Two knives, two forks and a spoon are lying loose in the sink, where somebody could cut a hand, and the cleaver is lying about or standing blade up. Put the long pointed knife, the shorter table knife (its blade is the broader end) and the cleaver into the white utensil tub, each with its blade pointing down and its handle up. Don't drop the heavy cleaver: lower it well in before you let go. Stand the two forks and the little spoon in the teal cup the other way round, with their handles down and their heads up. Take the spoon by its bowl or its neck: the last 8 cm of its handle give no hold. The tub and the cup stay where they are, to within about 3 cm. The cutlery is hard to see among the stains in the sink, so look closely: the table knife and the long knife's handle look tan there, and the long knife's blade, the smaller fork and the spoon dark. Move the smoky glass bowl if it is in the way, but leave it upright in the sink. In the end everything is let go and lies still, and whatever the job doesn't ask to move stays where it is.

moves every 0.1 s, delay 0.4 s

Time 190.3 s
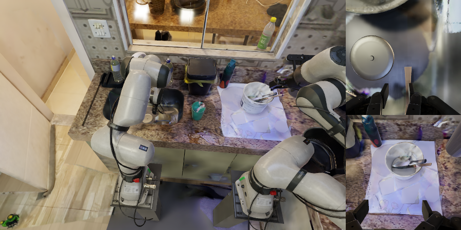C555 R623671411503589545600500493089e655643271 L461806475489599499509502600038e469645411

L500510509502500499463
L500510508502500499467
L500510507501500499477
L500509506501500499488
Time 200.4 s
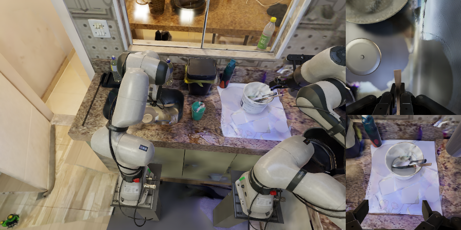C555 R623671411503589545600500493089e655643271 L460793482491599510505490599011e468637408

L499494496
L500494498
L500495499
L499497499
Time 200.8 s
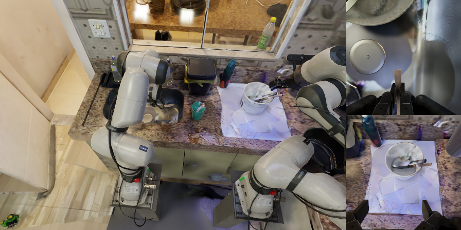C555 R623671411503589545600500493089e655643271 L460792480491599509506492599011e468635407

hold
hold
L500502500
hold
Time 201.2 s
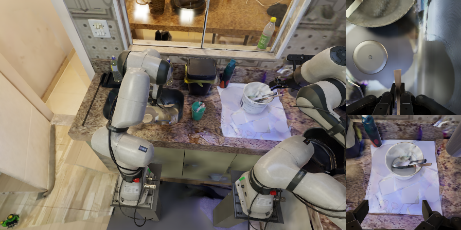C555 R623671411503589545600500493089e655643271 L460790479490599507506493600011e469634406

L500502501
L500501501
L500501501
L500501501
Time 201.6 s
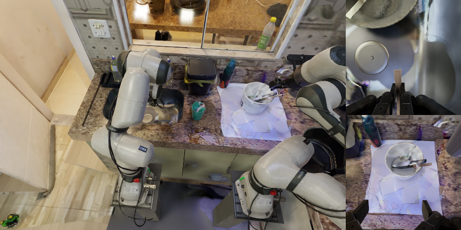C555 R623671411503589545600500493089e655643271 L460790479490599507506494600011e469633405

L500501501
L506490496500504499490
L511478491500508498490
L520457483499514496490
L527439476499519495490
L533425475498523494490
L535419474498525494490
L537418476499526494490
L538420478499526495490
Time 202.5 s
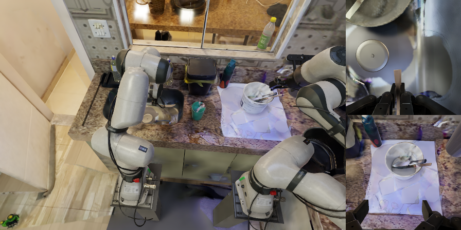C555 R623671411503589545600500493089e655643271 L465784477492599508517494598011e468627401

L540425480500527495490
L541428481501527496490
L543431483503527496490
L544432484503527496490
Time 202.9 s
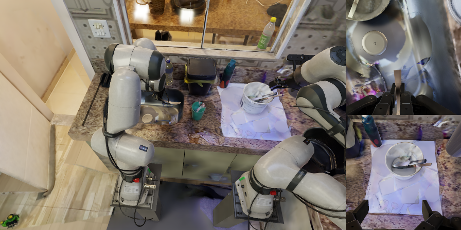C555 R623671411503589545600500493089e655643271 L475764474500600508538493592011e464614391

L545434484504527495490
L546435484505526494490
L546439485506526494490
L545441485507525494490
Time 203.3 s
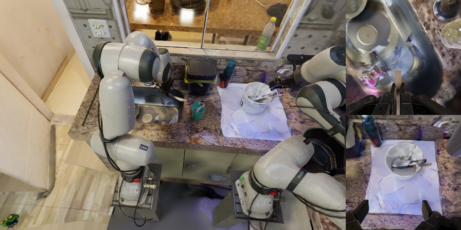C555 R623671411503589545600500493089e655643271 L491741470507599509564489576011e461602376

L546445486508525494490
L547447487508525493490
L549449488509525493490
L551451489509525492490
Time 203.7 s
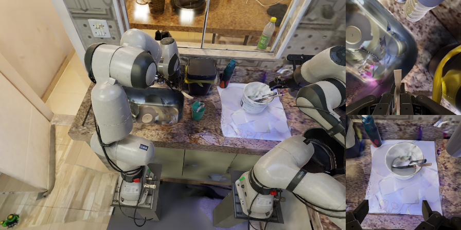C555 R623671411503589545600500493089e655643271 L504725467514598511580482557011e460597366

L553453492510524492490
L555455494511524492490
L557457497511524491490
L558459500512524491490
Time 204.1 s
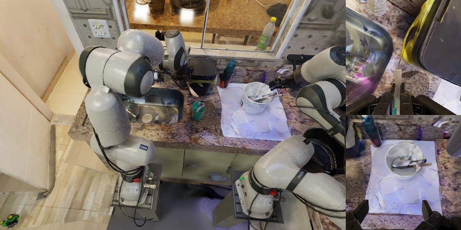C555 R623671411503589545600500493089e655643271 L518709464523596515591473532011e460594357

L556464503512522491490
L553468505511519491490
L551472507511517491490
L551475509511517491490
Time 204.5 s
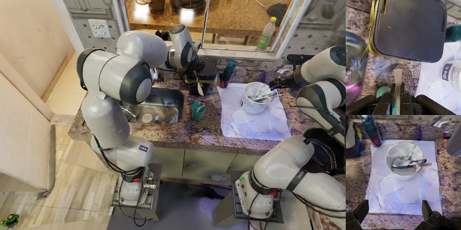C555 R623671411503589545600500493089e655643271 L535695461535592519593464502011e460593351

L552478511512516490490
L554480513512516490490
L555483514512515490490
L556484515512515490490
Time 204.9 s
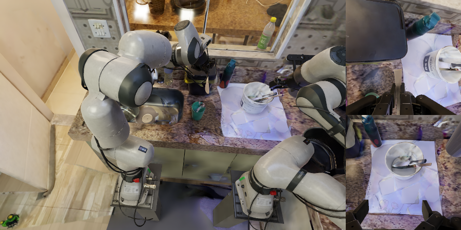C555 R623671411503589545600500493089e655643271 L548686460545587521589459478011e461593350

L558485516513515490490
L559486517513514489490
L553488517511512490490
L554490517511511490490
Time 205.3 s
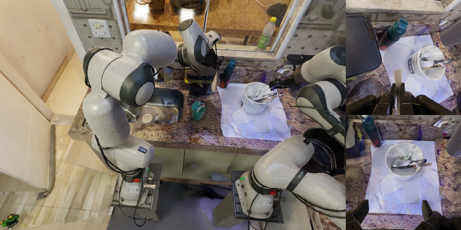C555 R623671411503589545600500493089e655643271 L560681460554581522581456461011e463594352

L555490518512511490490
L552490518511510490490
L555491517512510490490
L556492518513510489490
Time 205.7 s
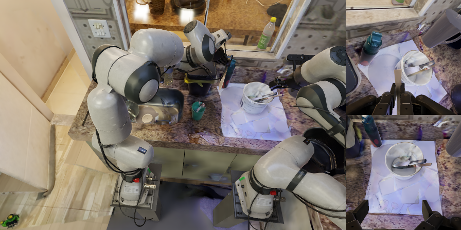C555 R623671411503589545600500493089e655643271 L573677462564574522570457443011e466595357

L554493518512509490490
L555494518512509489490
L556495520513509489490
L553495520512508489490
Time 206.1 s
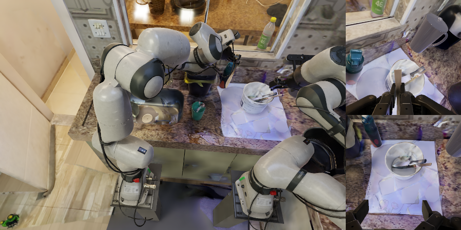C555 R623671411503589545600500493089e655643271 L586674463572566522558460429011e470598363

L554497521512507488490
L555498522513507488490
L552498522512506488490
L553500522513505487490
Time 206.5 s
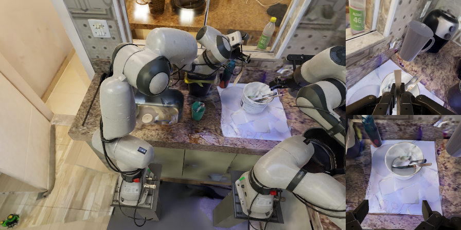C555 R623671411503589545600500493089e655643271 L600672464579558521546467418011e474602370

L554502522513505487490
L551503522512504487490
L551509522512503487490
L550513523512503486490
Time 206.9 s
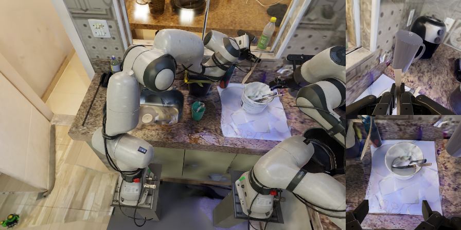C555 R623671411503589545600500493089e655643271 L616672466586547519533477408011e480610379

L547515523512502486490
L544523523511501487490
L540530524510499488490
L536535524509498488490
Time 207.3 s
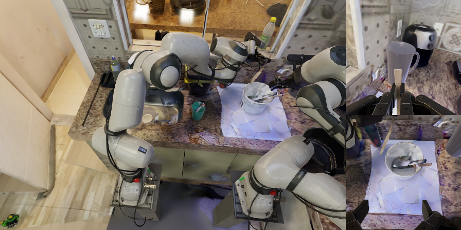C555 R623671411503589545600500493089e655643271 L628673466591537517523487404011e484619387

L529543523506497491490
L522549522503496493490
L516551520501495494490
L510551518500495495490
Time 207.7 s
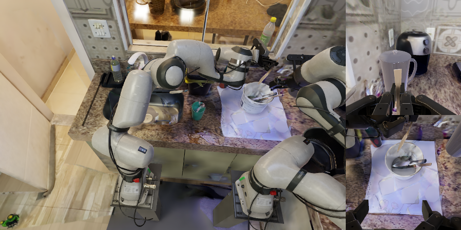C555 R623671411503589545600500493089e655643271 L640679466596525514515499401011e489632395

L506550517498495496490
L504549516497495497490
L503547515497495497490
L503544513497496498490
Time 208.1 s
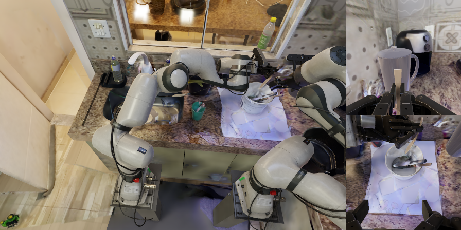C555 R623671411503589545600500493089e655643271 L645692468597520514514505401011e494645400

L503532512497496498490
L504528511497496498490
L503525511498496498490
L503524510498496498490
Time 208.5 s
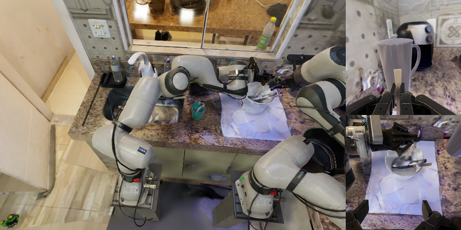C555 R623671411503589545600500493089e655643271 L646707469597519515515506401011e495655402

L503522510498496498490
L503521510497496498490
L502518510497496498490
L502517510497496498490
